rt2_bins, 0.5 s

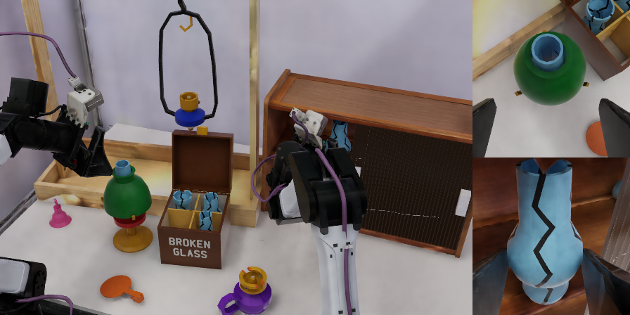R 513 -191 216, 87 -45 19, -47 -88 2, 59. L 253 263 258, 76 -39 -52, -47 -88 -1, 82. Camera -545 -301 884, 79 26 -55, 31 -95 0

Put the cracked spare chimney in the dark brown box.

0 109 129 128 128 128 128 125 128 128 128 128 128 128 13
